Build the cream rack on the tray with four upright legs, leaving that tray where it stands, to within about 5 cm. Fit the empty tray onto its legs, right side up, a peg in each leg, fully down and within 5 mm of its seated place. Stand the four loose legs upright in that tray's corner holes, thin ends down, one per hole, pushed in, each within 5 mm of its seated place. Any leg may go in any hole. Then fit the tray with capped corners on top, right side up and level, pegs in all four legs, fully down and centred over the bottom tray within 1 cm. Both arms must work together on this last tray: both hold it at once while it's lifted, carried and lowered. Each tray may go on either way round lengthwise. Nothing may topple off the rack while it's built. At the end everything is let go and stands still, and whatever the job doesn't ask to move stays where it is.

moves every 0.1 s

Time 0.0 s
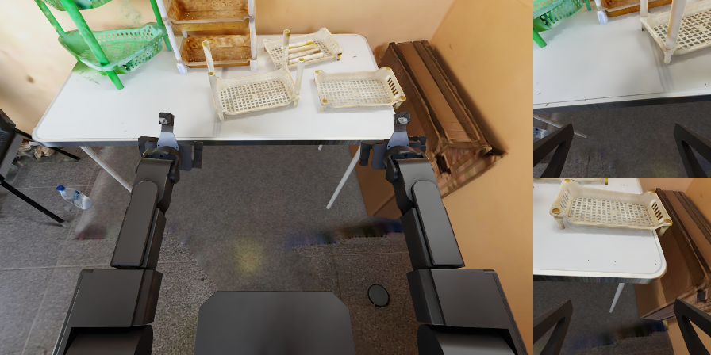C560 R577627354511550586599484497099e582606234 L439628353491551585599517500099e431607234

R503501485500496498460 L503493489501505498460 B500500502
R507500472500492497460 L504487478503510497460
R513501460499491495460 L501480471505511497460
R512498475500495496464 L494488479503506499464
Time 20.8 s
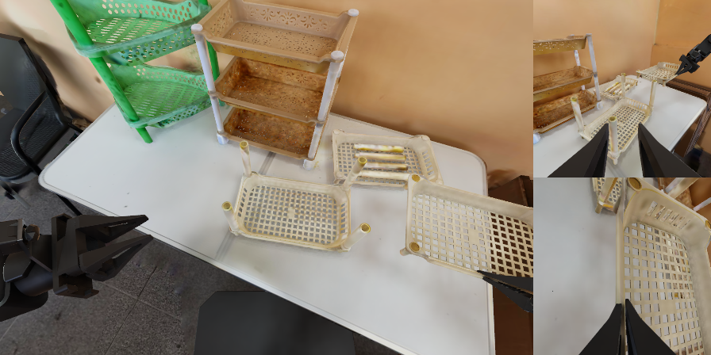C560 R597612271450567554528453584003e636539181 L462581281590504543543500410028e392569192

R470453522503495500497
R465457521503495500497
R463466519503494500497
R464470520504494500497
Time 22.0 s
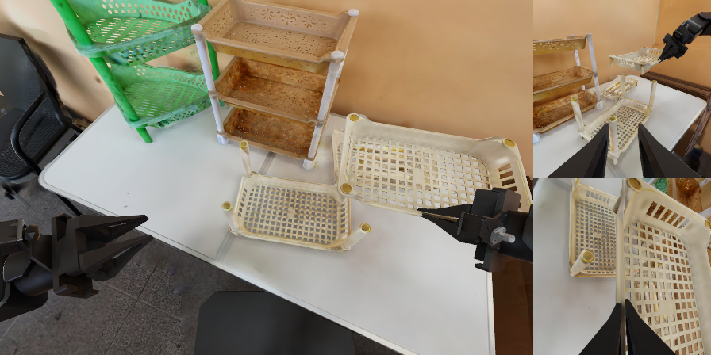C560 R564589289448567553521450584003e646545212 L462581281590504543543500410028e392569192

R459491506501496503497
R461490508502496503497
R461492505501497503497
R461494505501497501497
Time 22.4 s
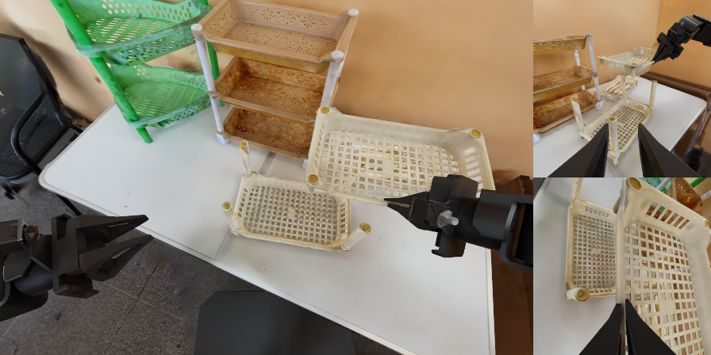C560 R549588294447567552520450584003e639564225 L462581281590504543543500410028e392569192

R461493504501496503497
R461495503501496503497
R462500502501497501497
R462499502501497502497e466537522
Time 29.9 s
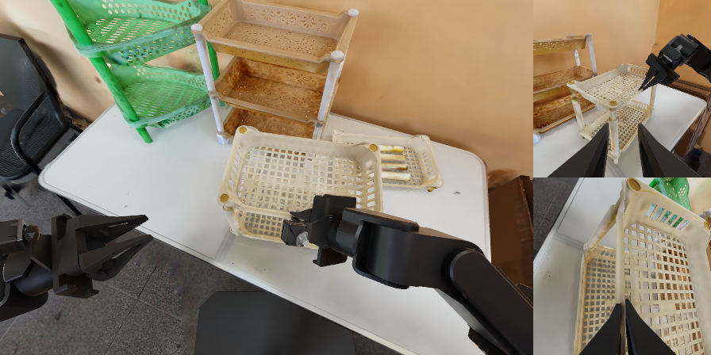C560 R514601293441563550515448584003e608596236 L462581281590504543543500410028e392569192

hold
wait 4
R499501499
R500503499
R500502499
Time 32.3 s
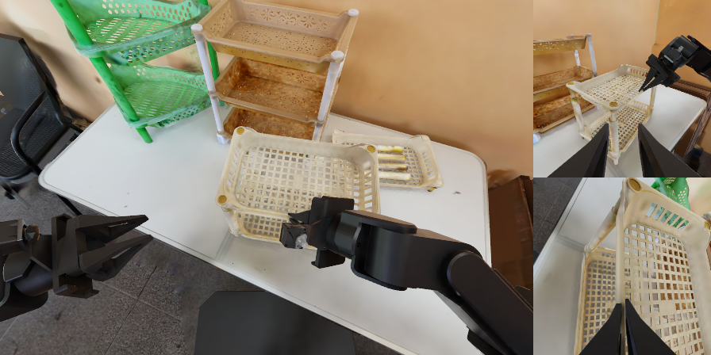C560 R514601292440562550515448584003e608596236 L462581281590504543543500410028e392569192

R503502499500499499497
R503501500
R502501500
R502501501
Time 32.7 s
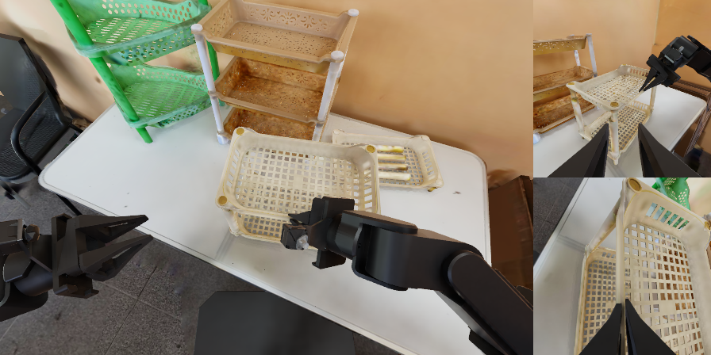C560 R514601292439562549515448584003e609596236 L462581281590504543543500410028e392569192

R502501501
R502501501
R502501501
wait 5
R500501501
R500501501500501500497
R500501502500502500497
R499501503
R499500505500503500497
R499500504
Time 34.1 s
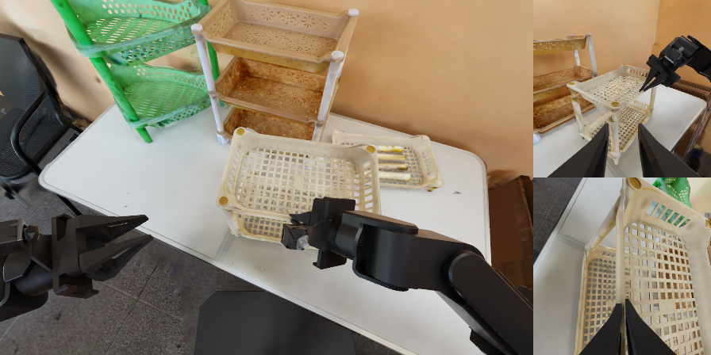C560 R514601292440563550515448584003e609595236 L462581281590504543543500410028e392569192

R499500504
R499500503
R499499503
R499500503
R499500503
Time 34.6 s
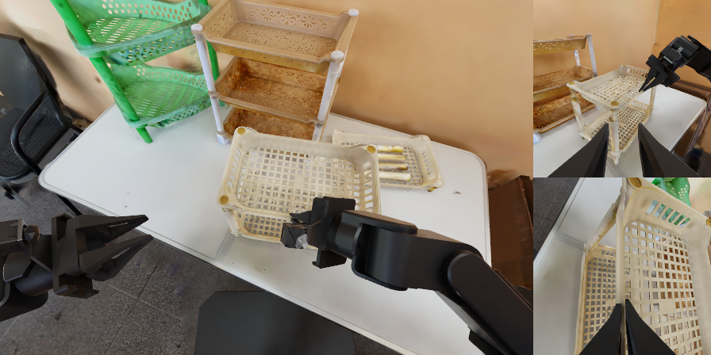C560 R514602293441563550516448584003e608596236 L462581281590504543543500410028e392569192

R499500502
hold
R498496500
R498495499
R498496499
R499497499
R499498499
R499498499
R499498499
R499498499
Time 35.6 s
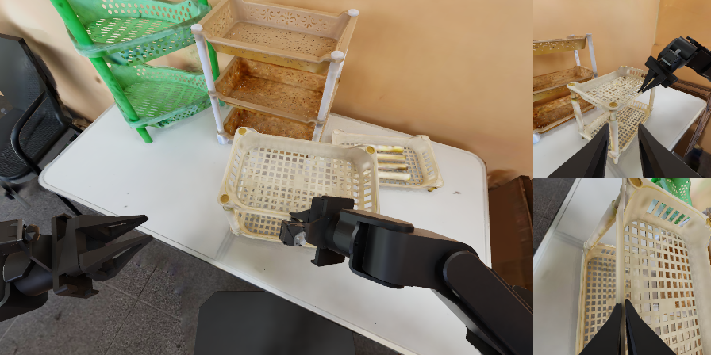C560 R514602293442564550516448584003e608596236 L462581281590504543543500410028e392569192

hold
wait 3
R500502500
R500504500
R501506500
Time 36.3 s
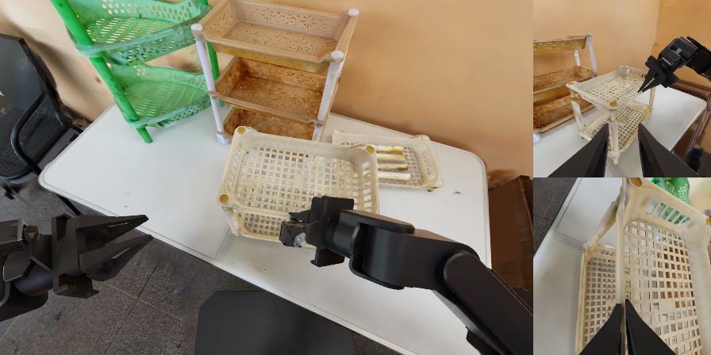C560 R514602293441563551516448584003e608596235 L462581281590504543543500410028e392569192

R501508500
R502509501
R502509501
R502508501
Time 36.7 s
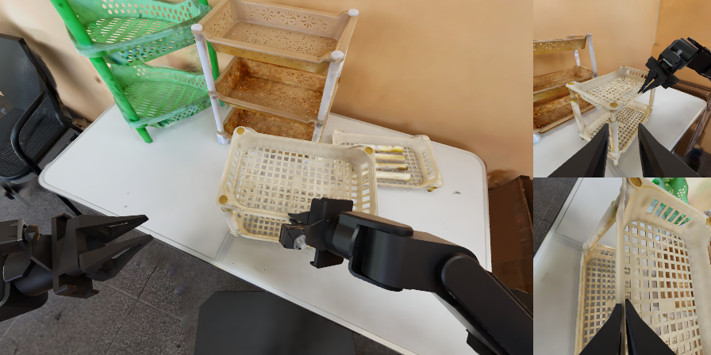C560 R514603293441562551516447583003e608596234 L462581281590504543543500410028e392569192

R503507501
R502506501
R502506501
R502506501
R502505501
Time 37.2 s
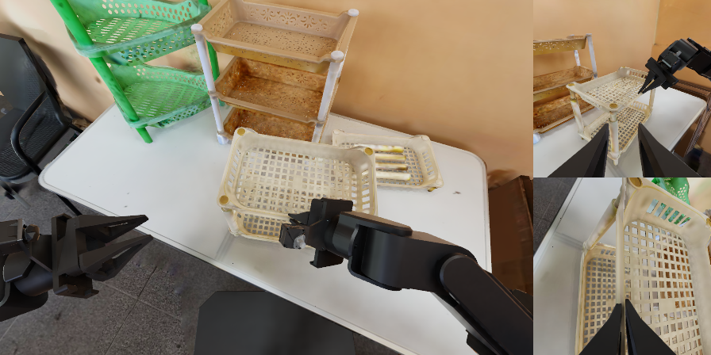C560 R514603293441563551516447583003e608596234 L462581281590504543543500410028e392569192

R502504500
R502503500
R501503500
hold
hold
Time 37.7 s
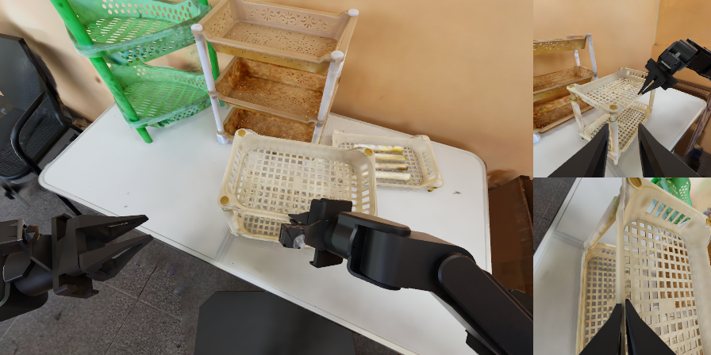C560 R514604293441563551516448584003e608596234 L462581281590504543543500410028e392569192

hold
R500501500
R500503500
R500504500
R500505500
R501504500
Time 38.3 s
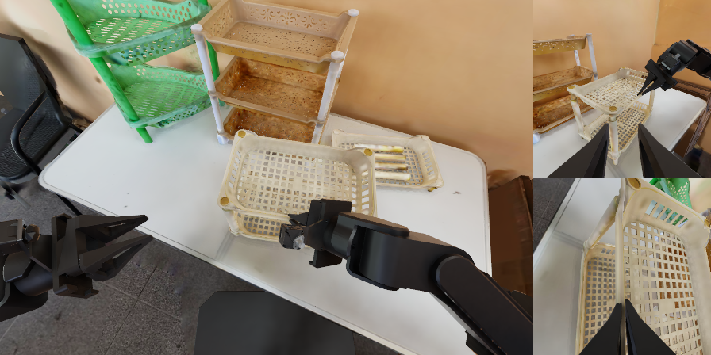C560 R514605293441563551516447583003e608596234 L462581281590504543543500410028e392569192

R501503499
R501502499
R501502499
hold
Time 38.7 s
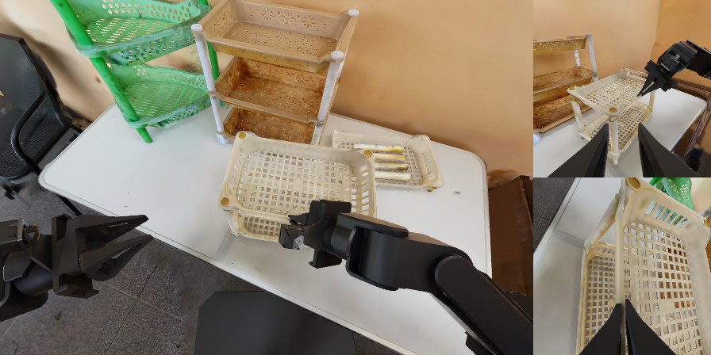C560 R514605293441563551517448584003e608596234 L462581281590504543543500410028e392569192

hold
R500502500499500499497
R500503500497500499497
R499504500496499499497
R499504503497500498497
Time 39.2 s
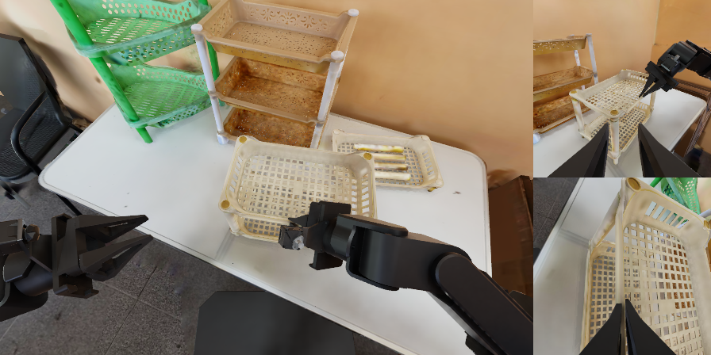C560 R514606292442565549516451585003e608596234 L462581281590504543543500410028e392569192

R500503504
R499503502
R499503502
R499503502
R499502502
R499503502
R499503502
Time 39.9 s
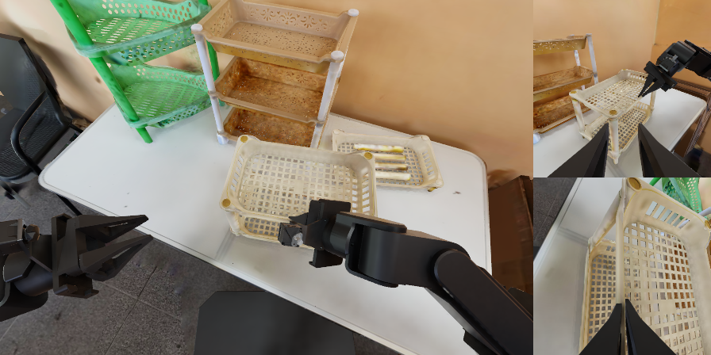C560 R514606293443566548516451586003e608596235 L462581281590504543543500410028e392569192

R500503501
R500502501
R500502501
R500502501499500500528
R500503501499500500528
R499500501500500500522
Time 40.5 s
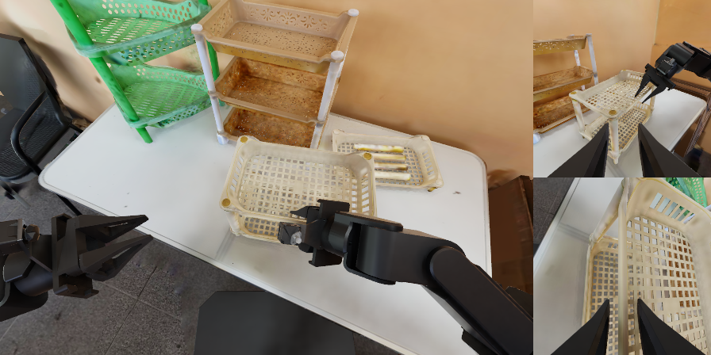C560 R515609293444568547515453587028e608596235 L462581281590504543543500410028e392569192

R498495499
R498494499
R498496500
R499496500
R513481492500499501500
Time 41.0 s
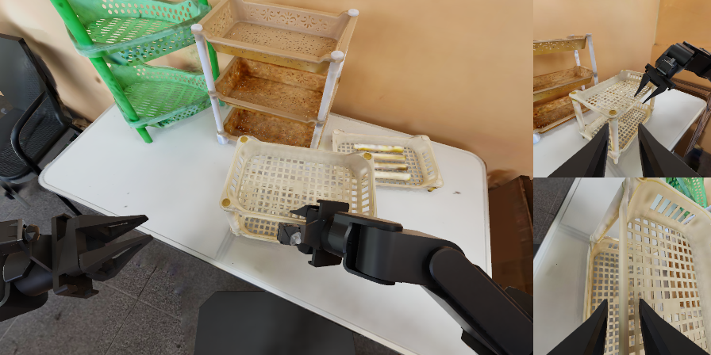C560 R514608292443568546515454587030e609595235 L462581281590504543543500410028e392569192

R528467484
R545461492500500498500
R549464499497500498500
R545473513499501498500
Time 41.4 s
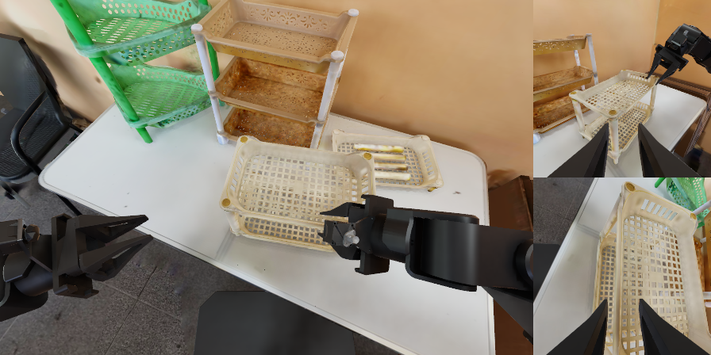C560 R528595288441570540513459590030e622585235 L462581281590504543543500410028e392569192

R542481519499502497500
R537488517496502497500
R538494522497502497500
R540499527496502497500
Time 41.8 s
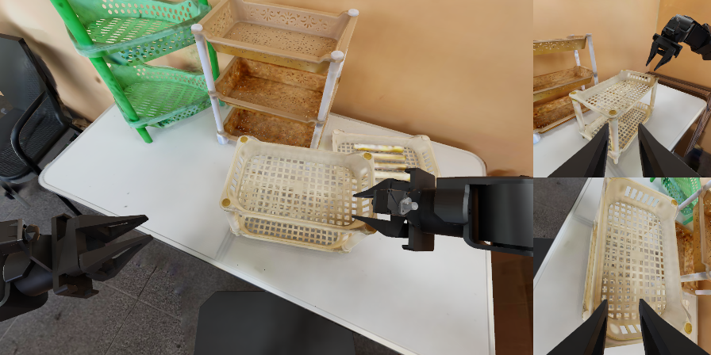C560 R539589292440571537512463592030e633572237 L462581281590504543543500410028e392569192

R541503527495502497500
R540506530496503497500
R539510529495503497500
R537511530495503497500
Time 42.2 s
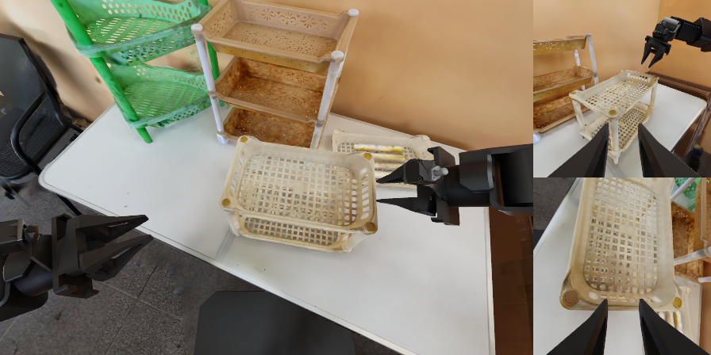C560 R552591300441575530510470595030e639562239 L462581281590504543543500410028e392569192

R537513531495503497500
R535515531495503498500
R534517529494503499500
R532520527494503499500
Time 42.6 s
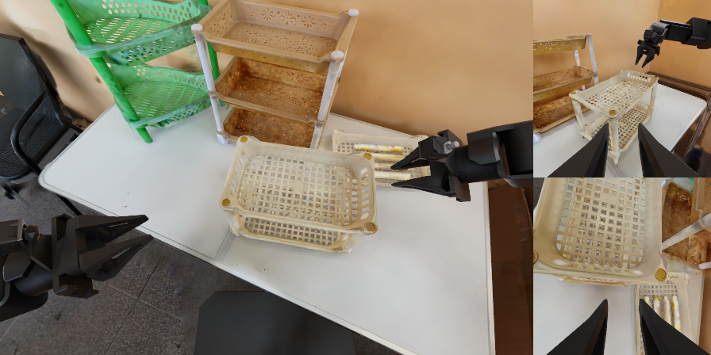C560 R563596310441577525509476597030e640559242 L462581281590504543543500410028e392569192

R531523528494503498500
R530524528494503498500
R525524528494503499500
R525526526494502499500
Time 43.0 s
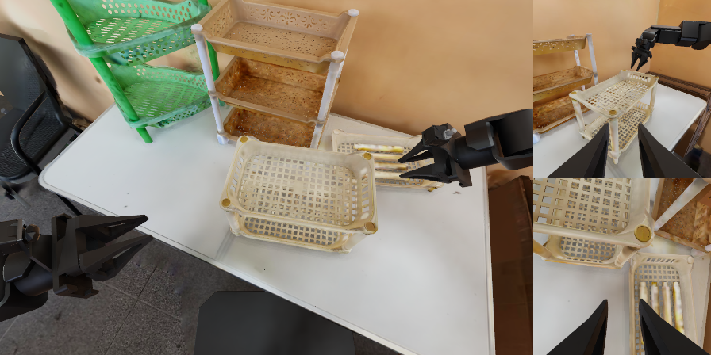C560 R572604319443580519508482598030e638560248 L462581281590504543543500410028e392569192

R524526525495502500500
R524528525494503500500
R523528524494503499500
R522527526494503500500
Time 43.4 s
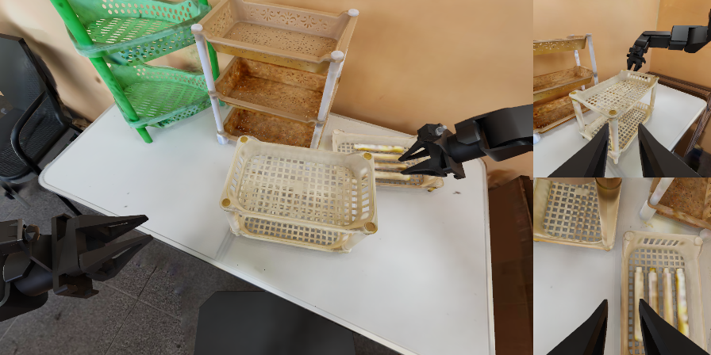C560 R580615327444582513506489599030e633564256 L462581281590504543543500410028e392569192

R519528523494503501500e490498526
R518529522494504501500e492491527
R520529515494501498500
R514520510495502499500
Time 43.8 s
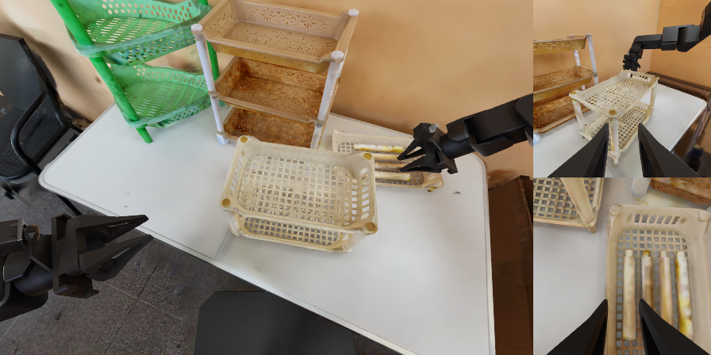C560 R586625335444582509508494600030e630562266 L462581281590504543543500410028e392569192

R506518506496502500500
R506518505497501500500e497489516
R509519505497501498500e498486517
R511514503497500498500
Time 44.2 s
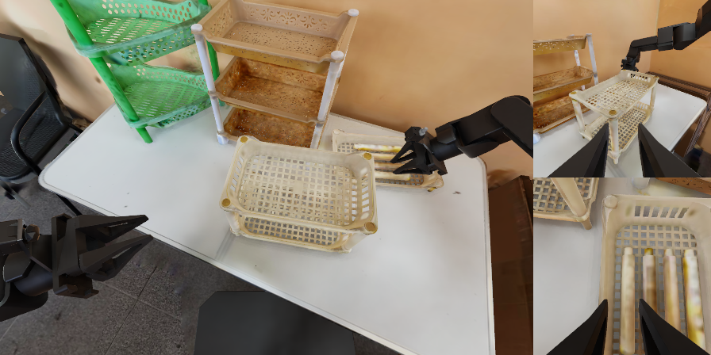C560 R586631337443582506507498600030e628560272 L462581281590504543543500410028e392569192

R512513503498502498500
R509511502498502499500
R504510502
R504508503
